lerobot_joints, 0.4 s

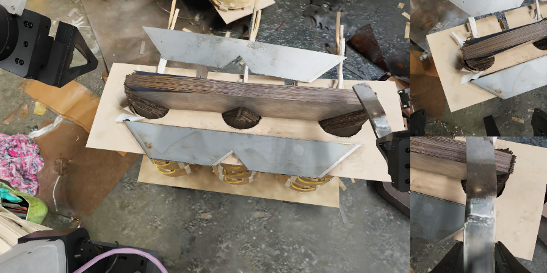R joints -8 50 39 -46 -13 -19, 235 -222 150, 56 16 -82, 27 -96 0, 24. L joints 12 71 79 -75 16 25, 265 240 262, 43 -19 -88, -30 -95 6, 80. Camera 50 -5 559, 37 13 -92, 15 -99 -8
{"right_j1.pos": -7.7, "right_j2.pos": 50.2, "right_j3.pos": 39.0, "right_j4.pos": -46.0, "right_j5.pos": -13.4, "right_j6.pos": -18.9, "right_grip.pos": 27, "left_j1.pos": 12.1, "left_j2.pos": 70.8, "left_j3.pos": 79.1, "left_j4.pos": -74.9, "left_j5.pos": 15.8, "left_j6.pos": 25.5, "left_grip.pos": 90}

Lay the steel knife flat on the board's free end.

{"right_j1.pos": -2.3, "right_j2.pos": 55.7, "right_j3.pos": 43.3, "right_j4.pos": -46.6, "right_j5.pos": -25.0, "right_j6.pos": -34.3, "right_grip.pos": 0, "left_j1.pos": 8.4, "left_j2.pos": 69.2, "left_j3.pos": 71.9, "left_j4.pos": -70.7, "left_j5.pos": 27.4, "left_j6.pos": 41.6, "left_grip.pos": 80}
